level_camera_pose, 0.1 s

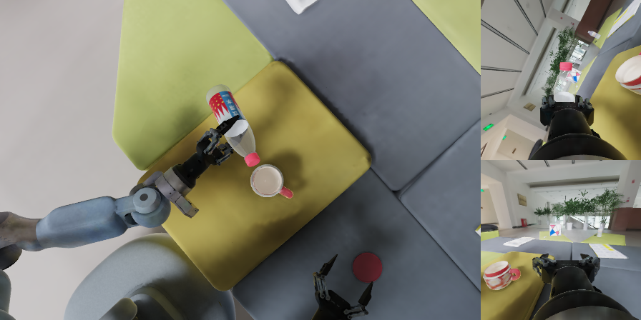R 273 840 -203, 58 23 78, 80 0 -60, 103. L -3 815 140, 73 -3 68, 31 90 -30, 64. Camera 1059, 0 100 7, 100 0 0
R568710199558523578580500440103 L499704285573497568531590470064

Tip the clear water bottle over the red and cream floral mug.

L504709283577497564521596480024
